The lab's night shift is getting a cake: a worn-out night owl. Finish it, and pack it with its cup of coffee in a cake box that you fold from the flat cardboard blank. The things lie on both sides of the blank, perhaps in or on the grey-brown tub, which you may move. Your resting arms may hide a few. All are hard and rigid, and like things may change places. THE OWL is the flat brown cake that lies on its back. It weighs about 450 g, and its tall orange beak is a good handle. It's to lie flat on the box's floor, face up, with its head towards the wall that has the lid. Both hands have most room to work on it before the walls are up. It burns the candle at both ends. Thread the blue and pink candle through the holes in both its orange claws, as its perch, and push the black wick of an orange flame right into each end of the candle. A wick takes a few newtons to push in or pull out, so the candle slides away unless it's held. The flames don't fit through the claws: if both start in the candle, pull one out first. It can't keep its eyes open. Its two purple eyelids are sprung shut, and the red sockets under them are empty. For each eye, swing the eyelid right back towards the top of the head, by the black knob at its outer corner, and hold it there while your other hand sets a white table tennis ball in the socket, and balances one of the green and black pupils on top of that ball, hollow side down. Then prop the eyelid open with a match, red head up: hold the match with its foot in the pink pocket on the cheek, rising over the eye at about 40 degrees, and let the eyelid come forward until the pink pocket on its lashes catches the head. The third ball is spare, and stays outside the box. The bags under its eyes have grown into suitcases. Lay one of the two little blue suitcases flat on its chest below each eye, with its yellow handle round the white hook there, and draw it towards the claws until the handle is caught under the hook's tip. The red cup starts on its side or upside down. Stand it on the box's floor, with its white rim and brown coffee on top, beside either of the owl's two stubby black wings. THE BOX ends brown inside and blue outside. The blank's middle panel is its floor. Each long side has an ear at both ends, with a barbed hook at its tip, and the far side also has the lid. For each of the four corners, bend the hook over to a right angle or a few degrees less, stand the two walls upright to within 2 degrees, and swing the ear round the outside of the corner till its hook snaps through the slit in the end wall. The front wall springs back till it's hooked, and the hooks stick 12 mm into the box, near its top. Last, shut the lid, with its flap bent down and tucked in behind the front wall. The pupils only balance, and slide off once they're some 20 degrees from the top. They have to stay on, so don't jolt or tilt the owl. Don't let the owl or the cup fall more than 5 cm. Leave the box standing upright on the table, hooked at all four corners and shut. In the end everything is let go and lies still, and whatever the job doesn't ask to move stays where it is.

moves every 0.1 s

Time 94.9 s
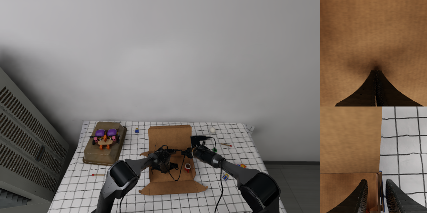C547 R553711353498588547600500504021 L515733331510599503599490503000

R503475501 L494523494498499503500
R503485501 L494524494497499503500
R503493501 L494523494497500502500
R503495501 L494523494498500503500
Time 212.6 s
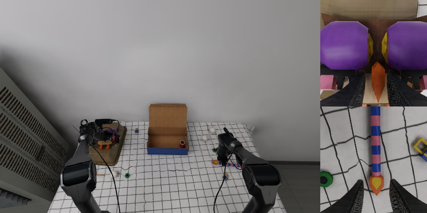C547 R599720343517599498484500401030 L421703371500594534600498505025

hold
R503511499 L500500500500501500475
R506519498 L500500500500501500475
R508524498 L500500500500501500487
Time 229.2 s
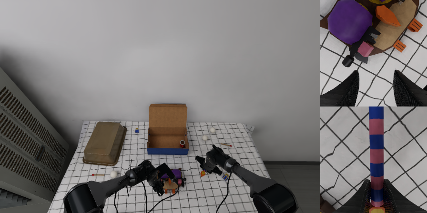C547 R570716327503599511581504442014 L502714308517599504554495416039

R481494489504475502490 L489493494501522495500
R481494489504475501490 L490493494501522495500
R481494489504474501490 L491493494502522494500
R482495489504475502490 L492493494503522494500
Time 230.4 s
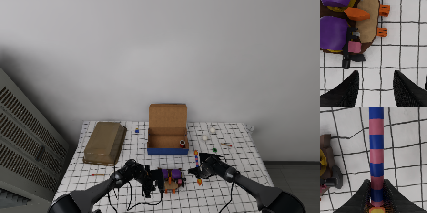C547 R559714318495599512600505494014 L497710305532595500506498400039

R491497496503487502490 L496496496503510497500
R492496498503490502490 L496497497502508498500
R494496500503494502490 L497497498501505499500
R496497501503497502490 L497498498
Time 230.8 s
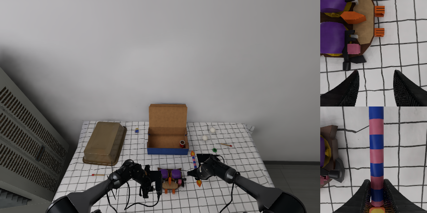C547 R557714317494599512600506503014 L497709305535594500498500400039

R497497502503498502490 L497498498
R497497502503498502490 L497498498
R497497502503499502490 L498499498
R498497502503499502490 L498499498
R498497502503499502490 L498499498
R498497502503499502490 L497499497
R497496503503499502490 L497499497
R497496503503499502490 L498499498
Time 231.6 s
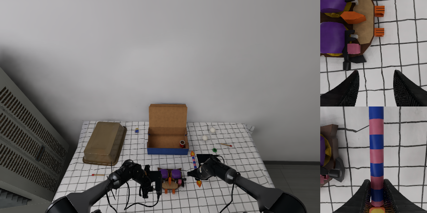C547 R557714317494599512600506504014 L497709305535594500498501400039

R497497503503499502490 L498499499
R497496503503499502490 L498499499
R497496503503499502490 L498499499
R498497503503499501490 L498499499
R497497503503499501490 L498499498
R497496503503499502490 L499499498
R498496503503499502490 L499499498
R498497503503499501490 L499500498
R498497503503499501490
R498496503503500502490
R499497504503499502490
R499497504503499501490
R499497503503500501490
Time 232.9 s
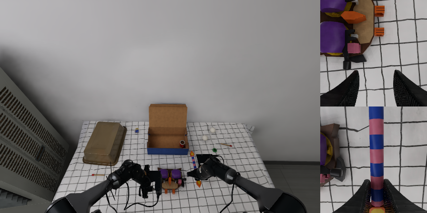C547 R557714317494599512600506504014 L496709305535594500498501400039

R498497503503500502490
R499497504503500502490
R499497503503499501490
R494497499503491501490
R490497495503484501490
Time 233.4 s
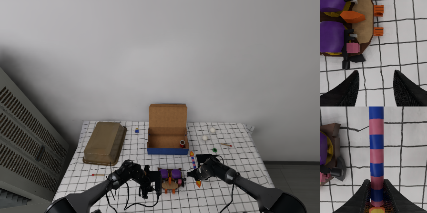C547 R556714316493599512600506508014 L496709305535594499498500400039

R486497492504478501490
R485497490504476502490
R484497490504475502490
R484497491504475502490
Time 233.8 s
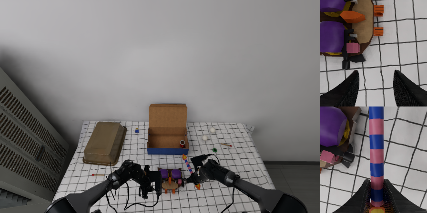C547 R552714313491599511594505533014 L496709305535594499498500400039

R484498492504475502490
R484499492504475502490
R485499492504475502490
R485500492504475501490
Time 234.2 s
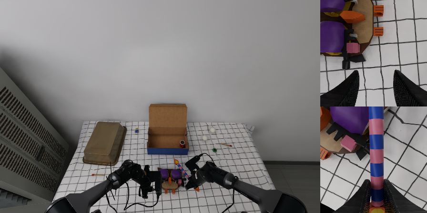C547 R548715309488599510582505558014 L496709305535594499498500400039

R484500493504475501490
R484500493504475502490
R484501494503475502490
R484502494503475501490
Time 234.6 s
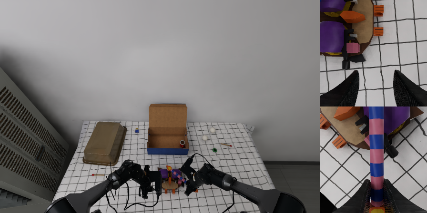C547 R544715306485599508563504578014 L496709305535594499498500400039

R484504495503475501490
R482503496504476501490
R481503498504476502490
R481502499504476502490
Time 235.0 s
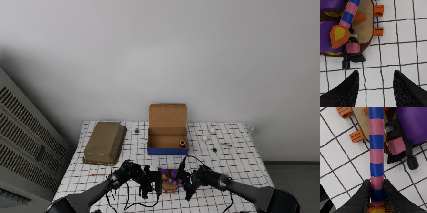C547 R540718304485599504540502592014 L496709305535594499498500400039

R481503500503476502490
R482503500503478502490
R484502501503483503490
R486501502503486503490
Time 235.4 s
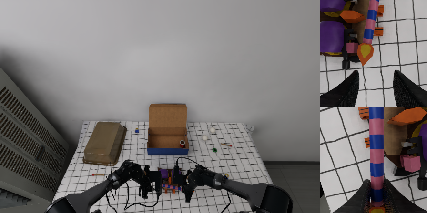C547 R537719302485599501519502598014 L496709305535594499498500400039

R486501503503488503490
R486502504503488502490
R486503504502488502490
R488502504502490502490
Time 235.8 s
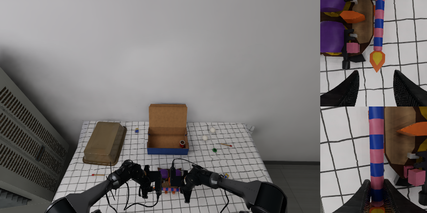C547 R534721302485599499506502600014 L496709305535594499498500400039

R490499503502494503490
R492498504502497503490
R493497504502499503490
R493497504502499503490
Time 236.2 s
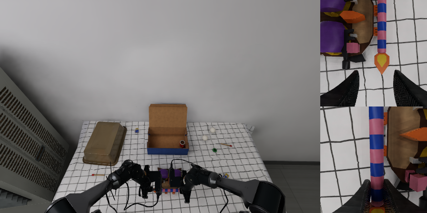C547 R534722302485599498503502600014 L496709305535594499498500400039

R493497504502500503490
R494497504502500503490
R494497504502500503490
R494497504502500503490
R494497504502500502490
R494497504502499502490
R495497504502499502490
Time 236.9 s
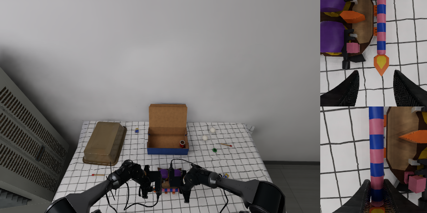C547 R533721302484599499503502600014 L496709305535594499498500400039

R496498504
R496498503
R496498503
R496498503
R496498503
R496498503
R497498502
R498499502
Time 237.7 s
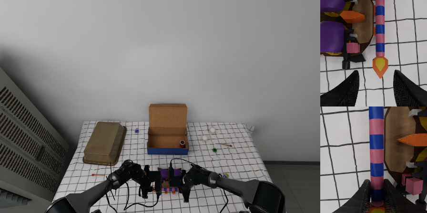C547 R532721303483599500502501600014 L496709305535594499498500400039

hold
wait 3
L502506499
L504512498
L506516498499500499500
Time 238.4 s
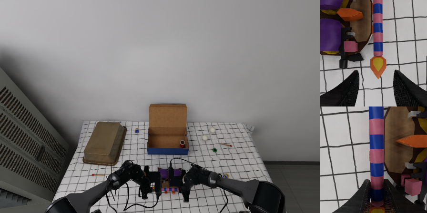C547 R532721303483599500502500600014 L496711304535594499498499400039

L508519499
L508518499
L507516500
L506513500
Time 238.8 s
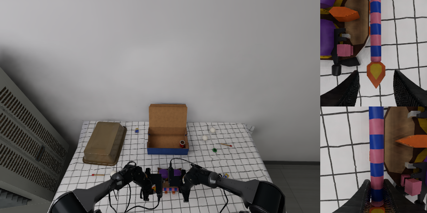C547 R532721303483599500502500600014 L497716303535594498498498400039

L505509501
L505509500
L505510500
L505511500
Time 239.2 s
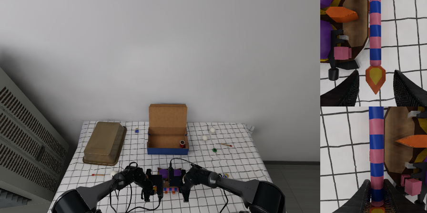C547 R532721303483599500502500600014 L498718303535593498498499400039

L505511500
L504508500
L503506500
L502504501
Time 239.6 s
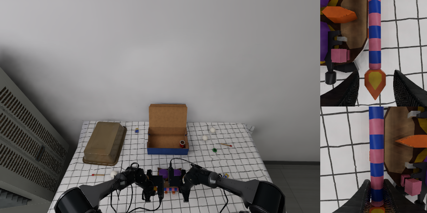C547 R532721303483599500502500600014 L499720303536593498498499400039

L502504501
L502503501
L502503501
L502503501
L501503500
L501503501
L502503501
L502503501
L502503501
L502503501
L502503501
L502503501
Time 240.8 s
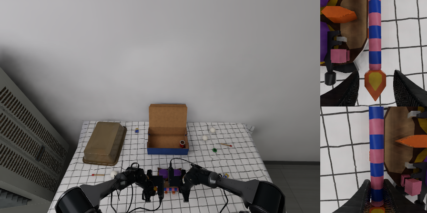C547 R532721303483599500502500600014 L499720303536593498498499400039

L501502501
hold
hold
hold
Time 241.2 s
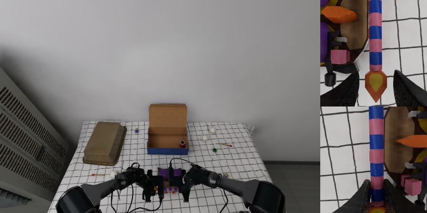C547 R532721303483599500502500600014 L499720303535593498498499400039

L500500500500500500461
L500500500500500500461
L500500500500500500476
L500500500500500500478
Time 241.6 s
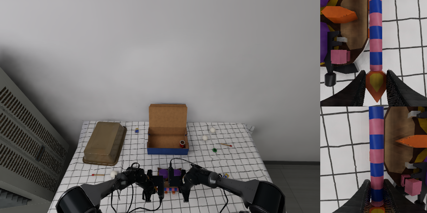C547 R532721303483599500502500600014 L499720303535593498498499400023

L500500500500500500478
L500500500500500500478
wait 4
L497500500
L493500500
L489500500
L487500500
L486500499
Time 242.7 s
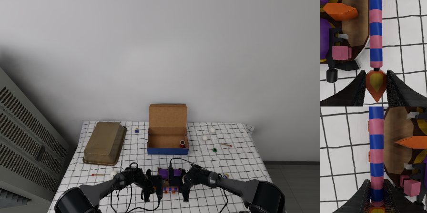C547 R532721303482598500502500600014 L498720304536593499497500400023

L485500499
L485500499
L487499499
L489498498
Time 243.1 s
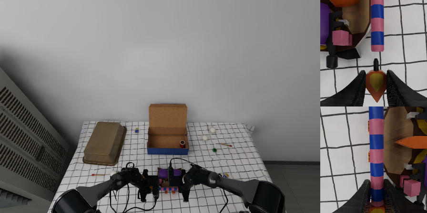C547 R532721303482598500502500600014 L493721304535594499498500400023

L490497498
L492497498
L492497498
L491497498
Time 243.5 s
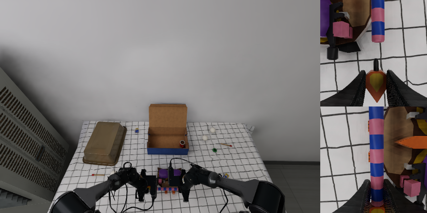C547 R532721303482598500502500600014 L491721304535594499497500400023

L492497497
L495497497
L497498497
L499498498
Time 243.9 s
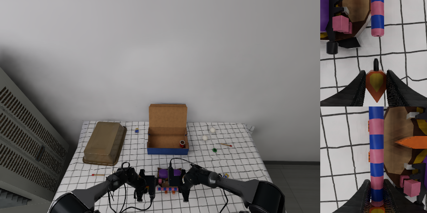C547 R532721303482598500502500600014 L489721304535594499497500400023

L499497498
L499497498
L499497498
L499497498
L499497498
L499498499
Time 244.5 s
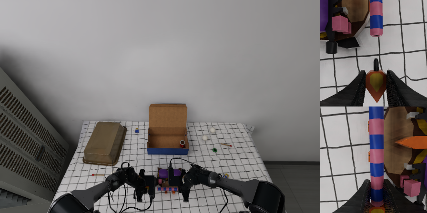C547 R532721303482598500502500600014 L489721304536593499497500400023

hold
hold
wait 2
R514500500 L502491500
R529500501501501500490 L504482500
